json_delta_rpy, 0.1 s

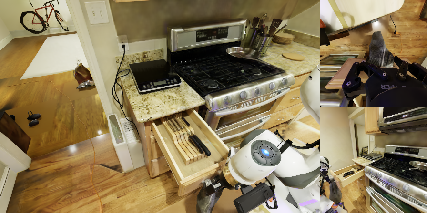R 253 246 -114, 14 -3 -99, 31 95 2, 88. Camera 213 589 561, 59 -48 -65, -64 -77 -2

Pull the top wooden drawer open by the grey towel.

{"arm": {"position": {"x": -0.5, "y": 0.5, "z": 5.2}}}
